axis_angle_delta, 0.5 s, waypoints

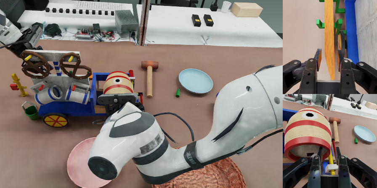R 343 128 180, 86 -25 -44, -14 -96 26, 29. L 532 471 164, -1 -52 -85, -100 3 0, 30. Camera -107 182 745, 65 -14 -75, -9 -99 10

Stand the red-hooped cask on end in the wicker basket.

right gripper: 0.0
left position: -0.1 -0.8 -1.6; rotation: -0.60 -0.03 0.80 1.3; gripper: 4.0
